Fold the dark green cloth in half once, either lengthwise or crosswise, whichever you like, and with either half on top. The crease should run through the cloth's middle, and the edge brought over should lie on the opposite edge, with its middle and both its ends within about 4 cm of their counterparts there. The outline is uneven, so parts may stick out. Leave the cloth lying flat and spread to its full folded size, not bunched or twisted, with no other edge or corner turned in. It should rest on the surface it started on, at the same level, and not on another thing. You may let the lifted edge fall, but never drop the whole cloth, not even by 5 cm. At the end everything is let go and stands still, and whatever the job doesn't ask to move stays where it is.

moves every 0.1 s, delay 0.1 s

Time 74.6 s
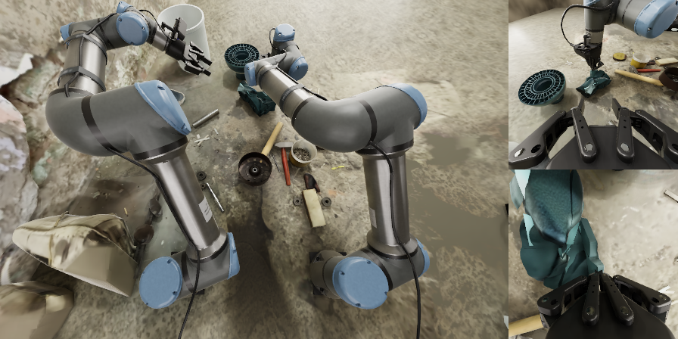C567 R524682435494600505567500574001 L454638429577564503503500400057

R502500502
R502500502
R502500502
hold
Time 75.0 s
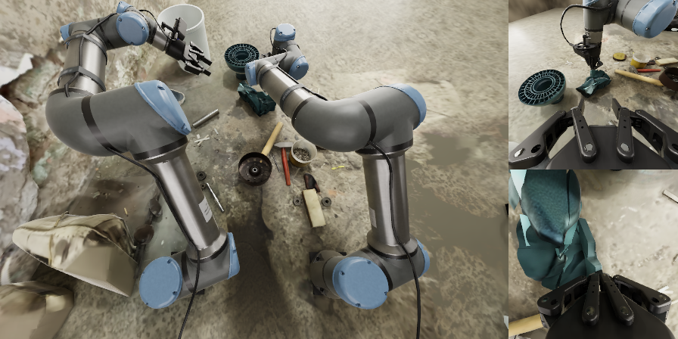C567 R524682435494600505567500574001 L454638429577564503503500400057

hold
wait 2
R502500504
R503500508
R504501510
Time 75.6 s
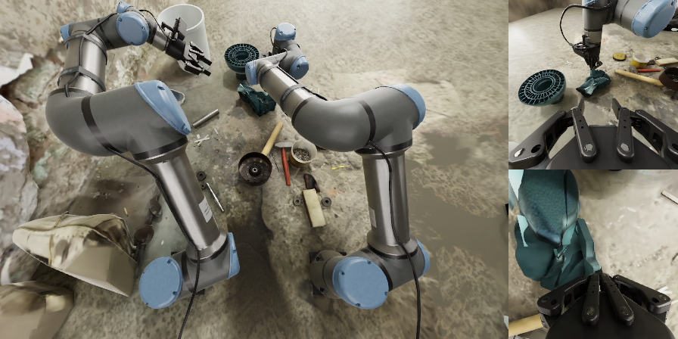C567 R525682436494600505567500574001 L454638429577564503503500400057

R503501509
R503502508
R503501507
R503501506
